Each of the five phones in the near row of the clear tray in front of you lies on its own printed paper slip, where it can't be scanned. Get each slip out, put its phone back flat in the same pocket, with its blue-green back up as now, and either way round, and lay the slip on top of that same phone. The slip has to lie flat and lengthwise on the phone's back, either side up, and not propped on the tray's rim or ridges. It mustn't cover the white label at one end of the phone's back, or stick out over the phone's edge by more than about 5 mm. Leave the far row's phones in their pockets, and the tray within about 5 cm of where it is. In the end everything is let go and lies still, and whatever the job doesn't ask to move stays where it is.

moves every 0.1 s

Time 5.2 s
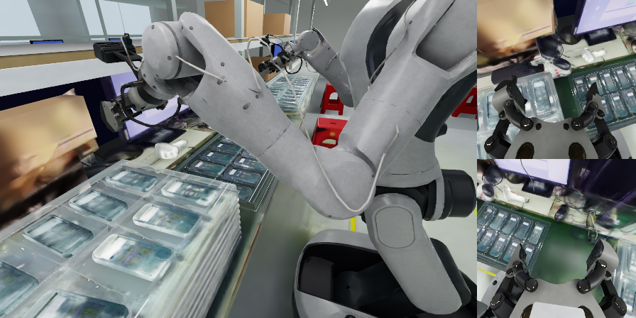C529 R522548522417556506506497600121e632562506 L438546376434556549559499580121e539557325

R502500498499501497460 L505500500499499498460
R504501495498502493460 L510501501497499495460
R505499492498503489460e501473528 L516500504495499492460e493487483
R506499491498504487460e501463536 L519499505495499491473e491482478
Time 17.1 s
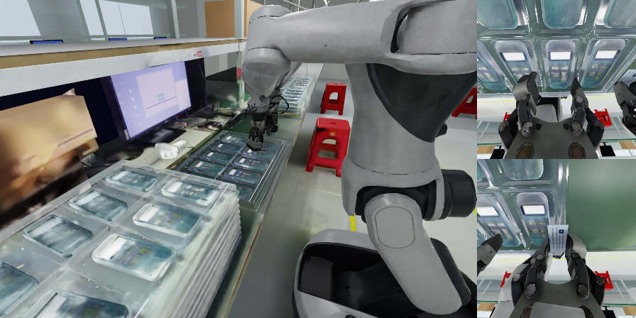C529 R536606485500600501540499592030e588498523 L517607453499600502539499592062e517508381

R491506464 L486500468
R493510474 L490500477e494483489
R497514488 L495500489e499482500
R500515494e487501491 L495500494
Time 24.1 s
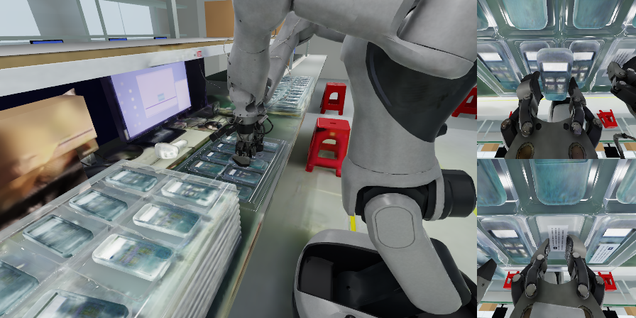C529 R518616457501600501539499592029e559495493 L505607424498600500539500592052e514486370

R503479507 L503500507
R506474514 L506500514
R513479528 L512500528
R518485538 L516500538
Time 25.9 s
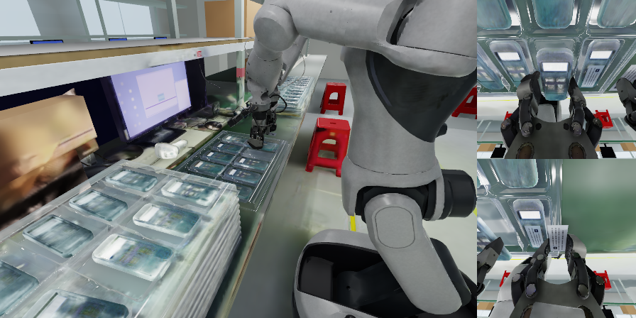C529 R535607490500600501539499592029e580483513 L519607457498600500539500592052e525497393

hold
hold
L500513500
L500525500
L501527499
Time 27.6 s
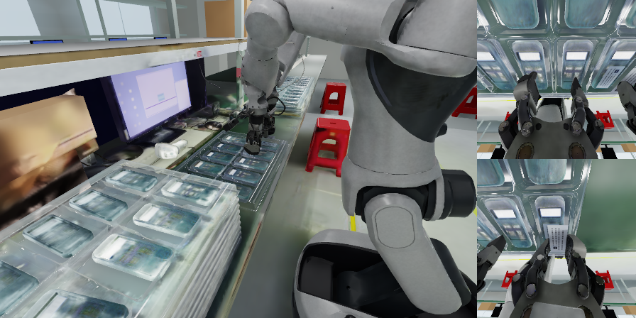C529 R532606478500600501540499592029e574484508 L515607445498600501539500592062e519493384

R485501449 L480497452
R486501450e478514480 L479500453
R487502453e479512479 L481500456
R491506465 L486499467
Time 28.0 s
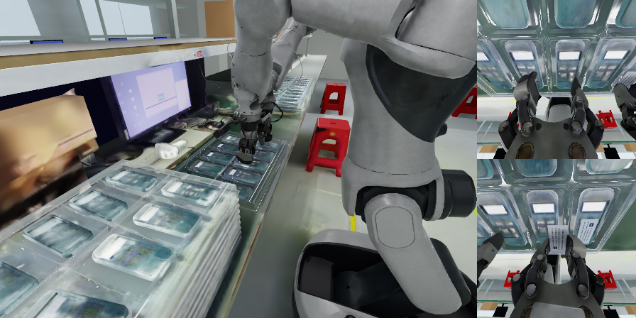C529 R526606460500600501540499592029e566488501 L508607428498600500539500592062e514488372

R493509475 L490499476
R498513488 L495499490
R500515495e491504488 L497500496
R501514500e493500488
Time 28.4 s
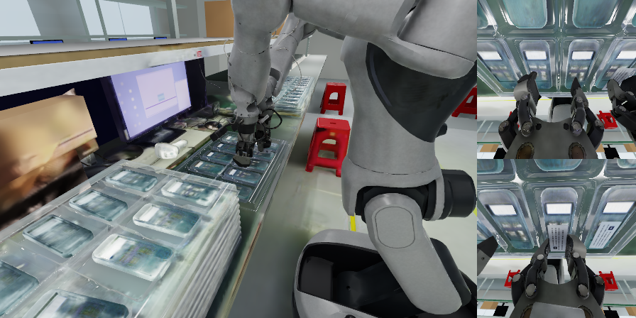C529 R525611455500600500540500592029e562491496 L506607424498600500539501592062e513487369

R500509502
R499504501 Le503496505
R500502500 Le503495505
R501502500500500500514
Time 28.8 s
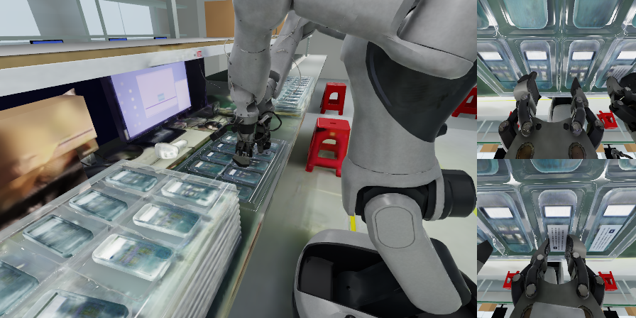C529 R525613455500600501539499592030e561491494 L506607424498600500539501592062e514486369

R501501500500500500511e497495493
R501495500500500499509e499489492
R499487501
R499486505 L502500504
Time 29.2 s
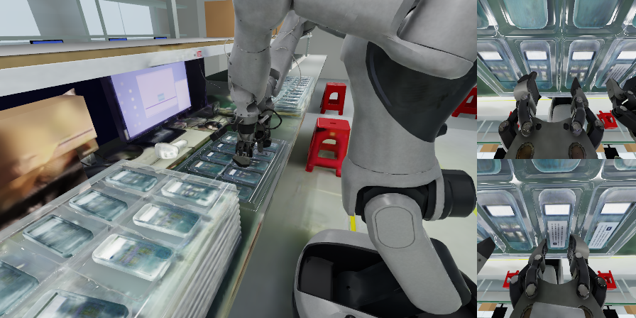C529 R525610455501600501539499592039e561488493 L506607424498600500539501592062e514486370

R501488508 L503500508
R502491517 L506500515
R502492522 L509500520
R502496525 L511500523
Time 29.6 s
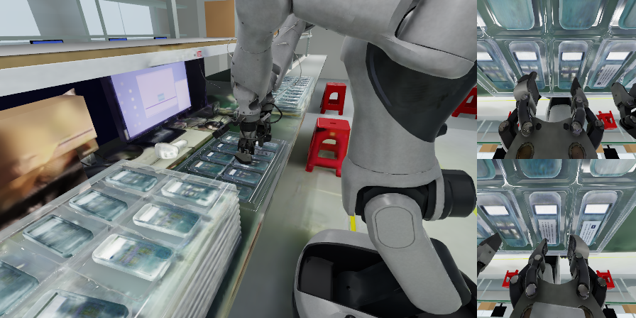C529 R526607462501600501539499592040e564484496 L508607430497600500539501592062e515487374

R502498525 L511500523
R503500520 L509500518
R502500515 L507500513
R502500507 L503500506e505498509
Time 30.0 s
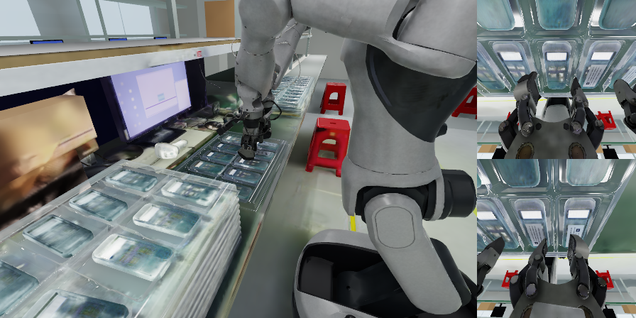C529 R526607469501600501539499592040e567483499 L511607436498600501539500592062e516489378

R501499503 L503500502e504497506
L499500499
hold
hold
hold
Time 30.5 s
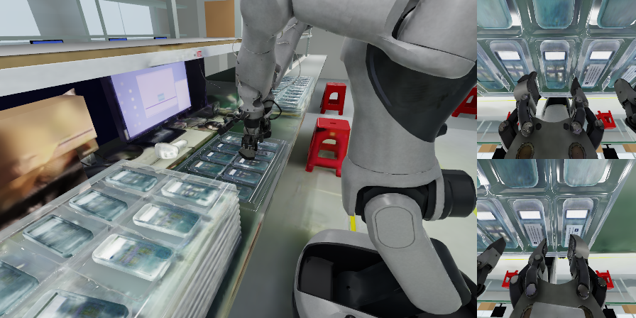C529 R527606469501600501539499592040e567483499 L511607436498600500539501592062e517489380

L500512500
L500523500
L501525498
L501521498
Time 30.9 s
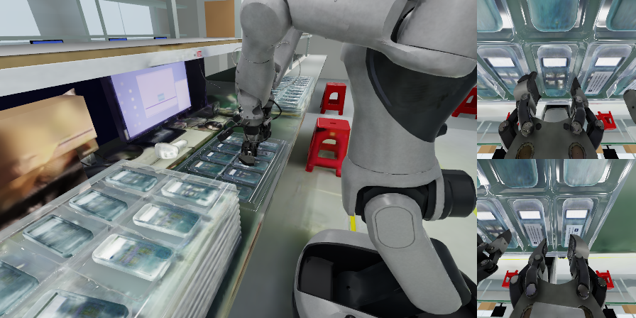C529 R527606469501600501539499592040e567483499 L511614436498600500539500592062e517493381

L501512499500500499495
L501507499500500499495
L500502500500500500479
L500501500500500500481
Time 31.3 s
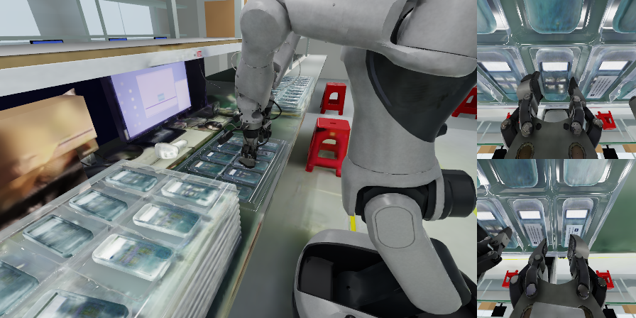C529 R527606469501600501539499592040e567483499 L511616436498600501539500592052e517495381

L501494500500500500488
L501487500500500500488
R497500493 L497480494500500500488
R494500486 L493477487
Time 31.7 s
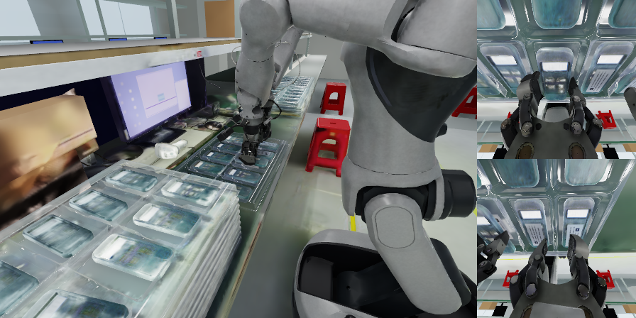C529 R526606468501600501540499592040e566483498 L510611434498600500539500592052e516491379

R488501471 L487482474
R484502462 L483487464
R481502453 L480494454
R479502450 L479498451
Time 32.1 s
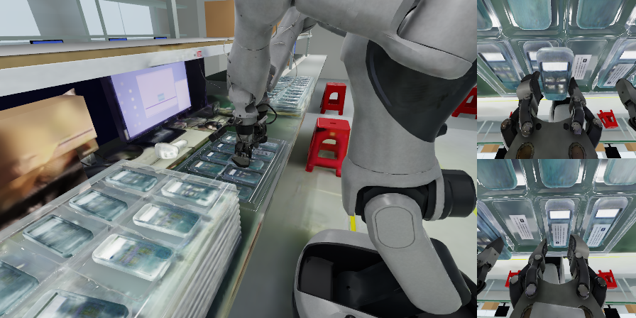C529 R520606453501600501540499592040e560486490 L504607420498600501539500592052e514484368

R480502451 L481500452
R482501454 L482499455e493496464
R487501465 L487499468e495499471
R491502474 L491500478
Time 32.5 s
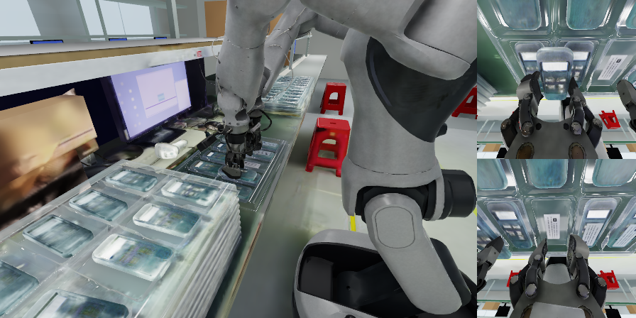C529 R513606438501600501540499592040e555490480 L498607405498600500539501592052e512482357

R496502488 L497500490
R500501494e499497492 L498499495
R501501499e500496495
hold
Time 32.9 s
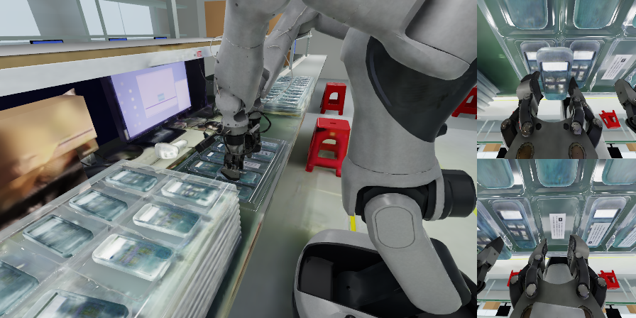C529 R513607436501600500540499592040e554491477 L497607403498600500539501592052e512481355

hold
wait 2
R500513499
R500526499
R502528500
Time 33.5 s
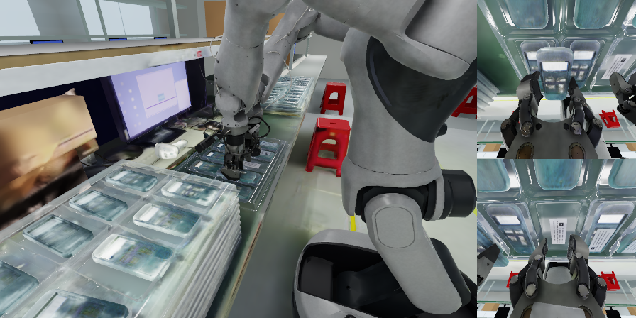C529 R512612436501600501539499592040e554494476 L497607403498600500539500592052e512481355

R502522500
R500513500
R501508500
R500504500500499501476
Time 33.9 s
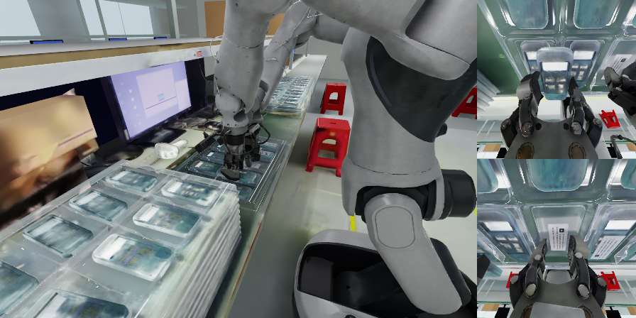C529 R512617436501600501539499592036e553498475 L497607403498600500539500592052e512481355

R500502500500499501476
R501502500500500500484e499496495
R501501501500500500487e499496494
R501494501500500500487
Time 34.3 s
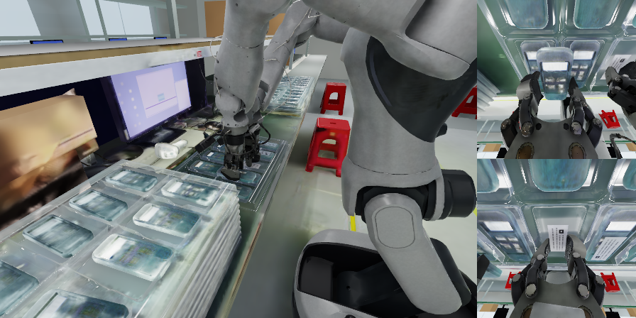C529 R513617435500600500538500592029e553497474 L497607403498600500539500592052e512481355

R501488501500500500487
R502479508 L503500507
R504474514 L506500514
R510479528 L512501529
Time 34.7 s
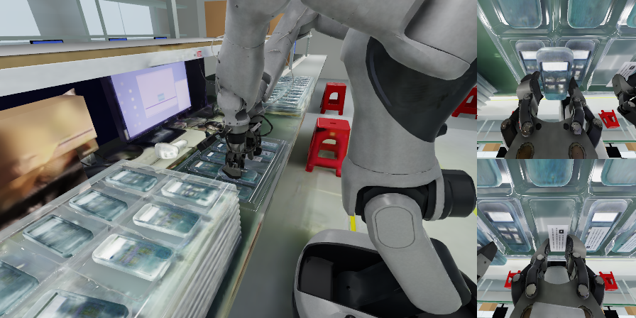C529 R515609439500600500538499593029e555490478 L498607406498600500538501592052e512482358

R514486538 L516501539
R518493548 L520500547
R519497551 L521500550e503517528
R520499548 L520501548e505517528
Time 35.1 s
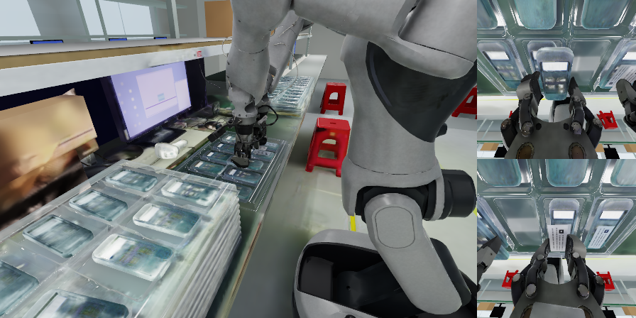C529 R521607457500600501537499593029e561484489 L505606424498600500538501592052e513486368

R519499545 L521501546
R514499533e516497526 L515501534
R509499524e513500521 L511501524
R505499510 L505501511
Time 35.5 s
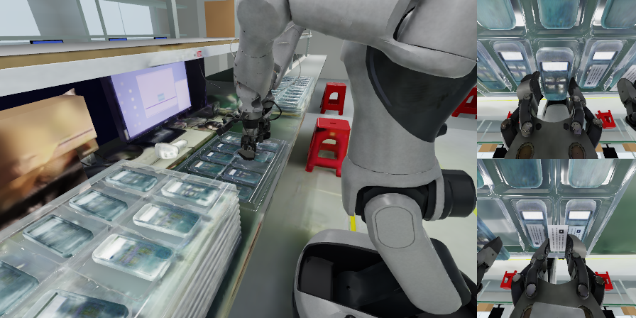C529 R526607469500600501538499592029e566482497 L510607435498600500539500592052e515490376

R503500503 L503500505
hold
hold
hold
hold
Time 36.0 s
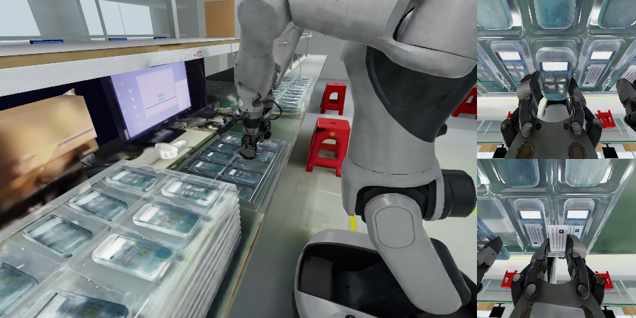C529 R527607469500600501538499592029e566482498 L511607436498600500539500592052e515491377

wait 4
L500513500
L500525500
L501527498
L500521498
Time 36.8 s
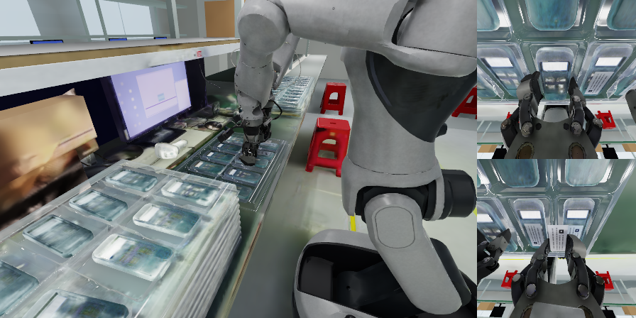C529 R527607469500600500539500592029e566482498 L511614436499600500539500592052e516496379

L499512499
L499506499
L499502499500501500514e504496506
L499501499500501500511e504494507
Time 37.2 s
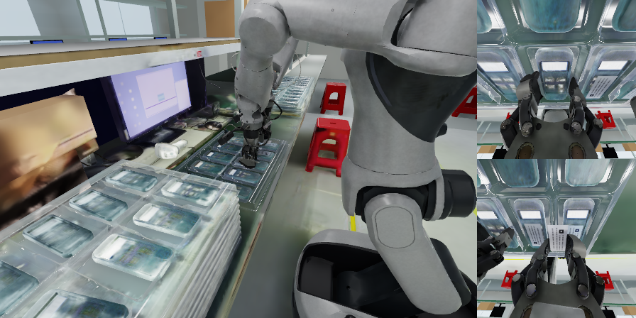C529 R527607469500600500539500592029e566482498 L511617437499600501539500592058e516497380

L498494498499500501508
L498487499
R498500493 L496480493
R495500486 L493476486
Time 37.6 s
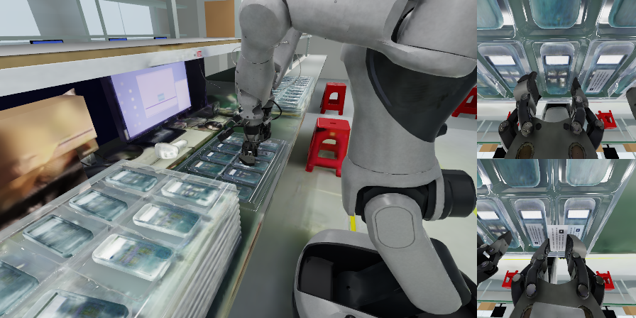C529 R526606468500600500539500592029e566482497 L511611435498600500539501592062e516492378

R491500470 L486480473
R489501460 L482486464
R487501451499500499490 L478494453
R485502448 L478498450
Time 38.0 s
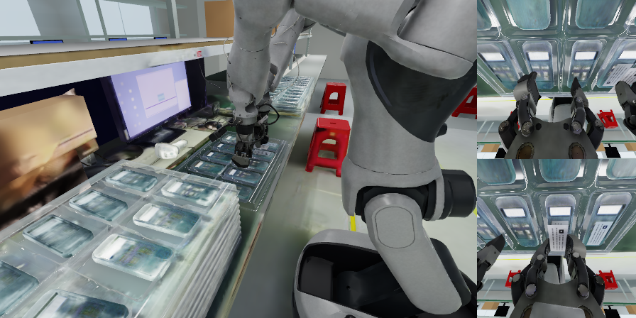C529 R521606453501600500540500591029e561485489 L504607420498600501539500592062e513485368

R485502449 L480500451
R487502451 L481500455e494495464
R491506464 L486500467e495499471
R494509474 L491500477
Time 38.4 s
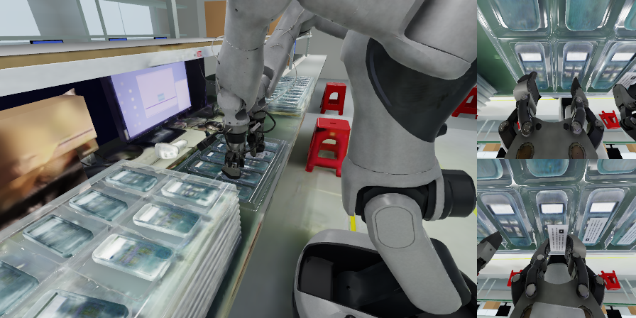C529 R516607437500600500540500592029e555490479 L497607405498600500539501592062e511483356

R498514487 L497500489
R500515494e495506486 L498500494
R502513498e497503488
R501509501
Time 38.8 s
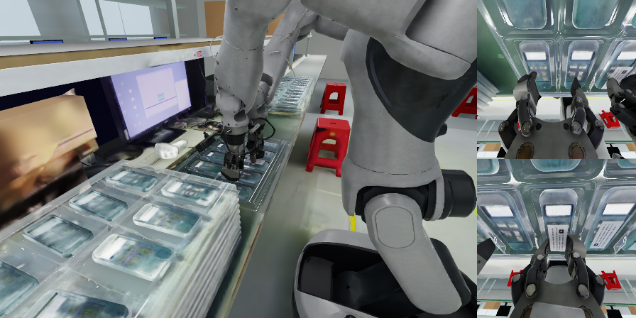C529 R516612434501600500540500592029e554492475 L497607403498600500539501592062e511482355

R499505500
R501504499
R501502499500499500514
R501501499500499500511
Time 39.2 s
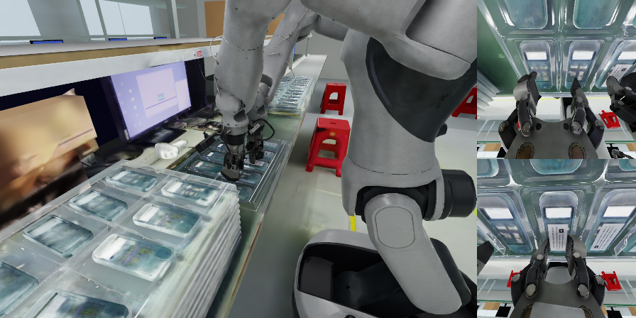C529 R516613435500600500540500592035e554492475 L497607403498600500539501592062e511482354

R501494499500500500509
R501488499e502487496
R500485504e503484498 L501500504
R500487509 L503500508
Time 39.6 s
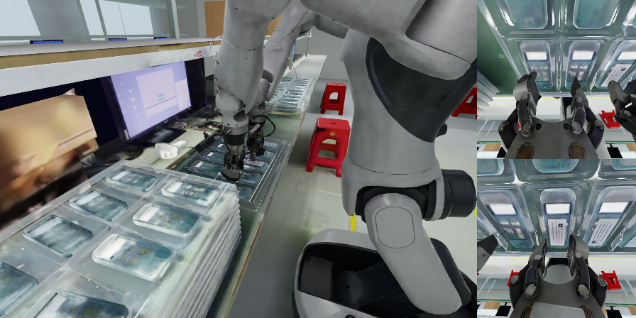C529 R516609435501600500540500592039e555489475 L497607403498600500539501592062e511483355

R501491517 L506500516
R501493523 L509500521
R502496526 L510500524
R503498525 L510500523
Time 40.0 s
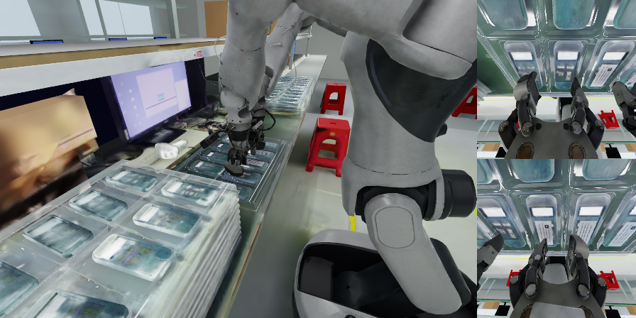C529 R517607443500600500540500592039e557485479 L500607411498600500539501592062e512484359

R502499520 L508500518
R501499515 L506500514e499506505
R501499507 L503501507e499505501
R501500503 L503501504
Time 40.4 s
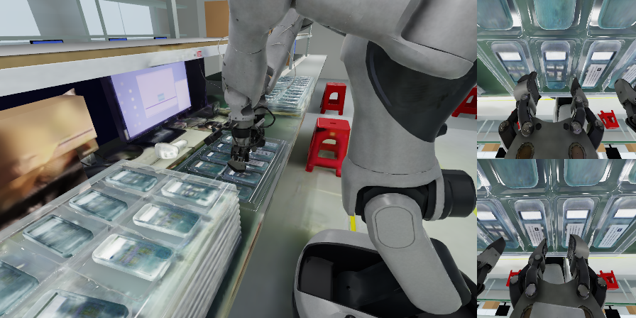C529 R518607448501600500540500592039e558484482 L502607415498600500539501592062e511486362

R500500500
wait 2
L501511501
L501522501
L502525500
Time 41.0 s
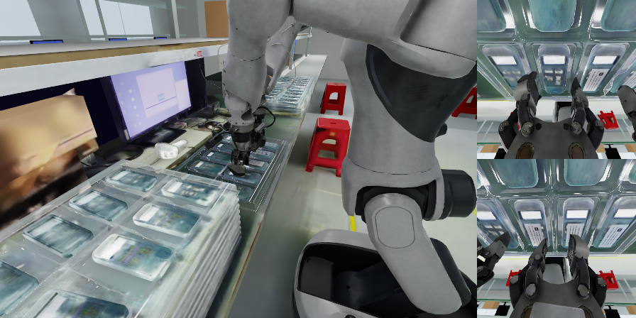C529 R518607448501600500540500592039e558484482 L502612416498600500539500592062e511489363

L501521498
L500513499500501500495
L500507499500501500495
L500502500500500500479
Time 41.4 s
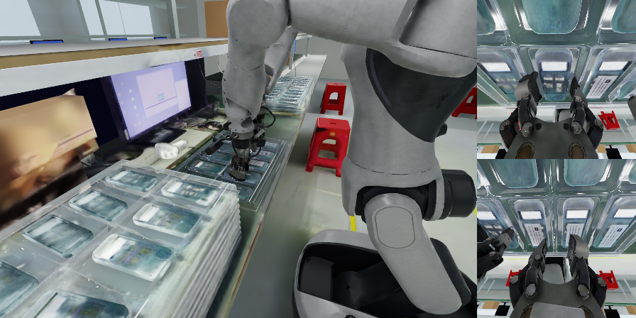C529 R518607448501600500540500592039e558484482 L502616416498600500539500592055e511493364

L500500500500500500481
L500494500500500500488
L500487500500500500488
R497500493 L497480493500500500488
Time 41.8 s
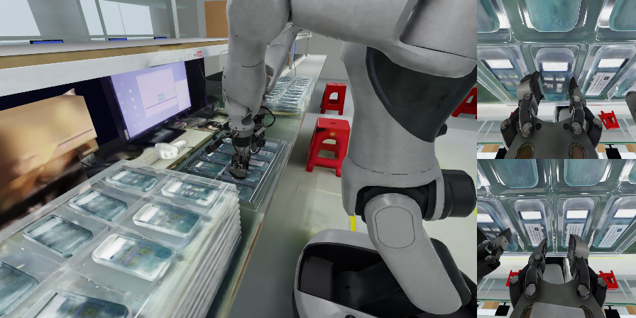C529 R517607448500600500540500592039e558485481 L502613415499600500539500592053e511490362

R494500486 L494477487
R490500471 L487482473
R487501461 L483488463e498489465
R483501452 L480494453e498494459
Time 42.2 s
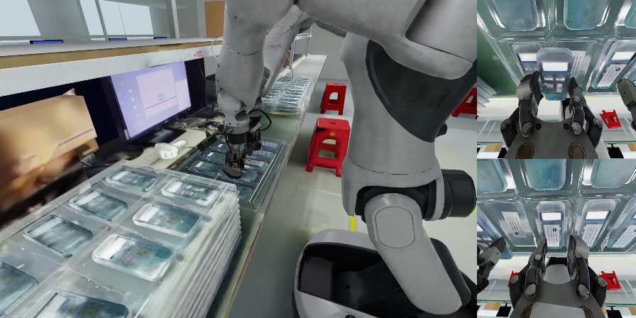C529 R512606437500600500540500592039e555488474 L497607404498600500540500592053e511485353

R482502449 L480498452
R483502450 L481500453
R484502453 L482500456
R489502465 L487499467
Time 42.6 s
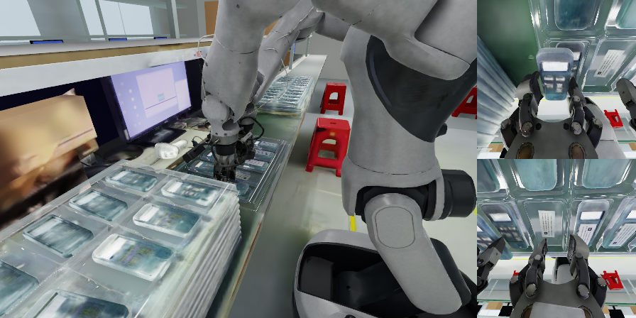C529 R505606420500600500540500592039e552494462 L490607387498600500539500592053e511483341

R493501474e498516485 L491499476e502501480
R498501488e499510495 L497499489e501502487
R501502493 L500500497
R502502498
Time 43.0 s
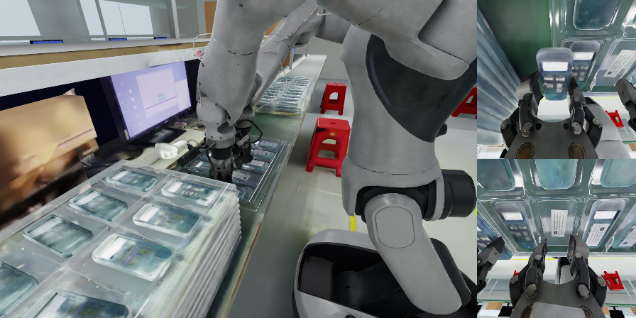C529 R503606415500600500540500592039e551498458 L488607382498600500539501592053e512483336

R502501499
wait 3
R497506502500503500500
R493511504501507500500
R494516504501506500500
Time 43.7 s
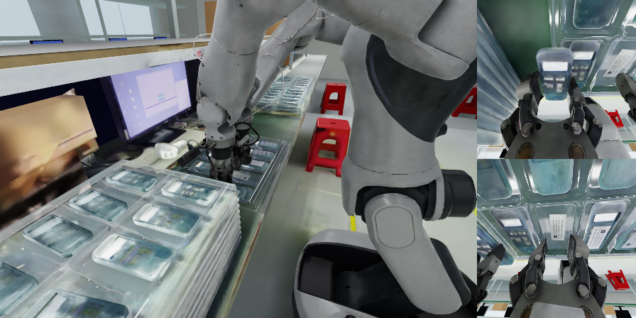C529 R502609416500600501545499589040e551500458 L488607382498600500539501592053e512483336

R498519500
R501520499
R500518500
R500512500
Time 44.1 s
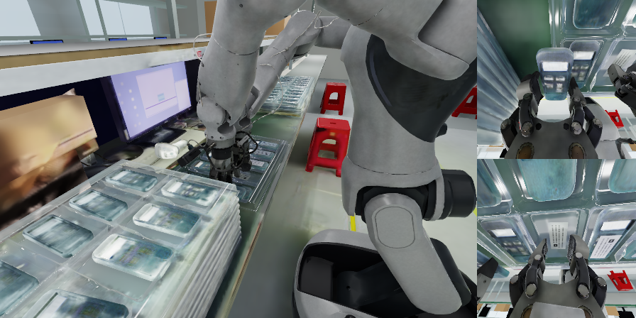C529 R502616416501600500546499589040e551506457 L488607382498600500539500592053e512483336

R500507500
R499502500500499500476
R498501501500499500476
R499501502500500500484
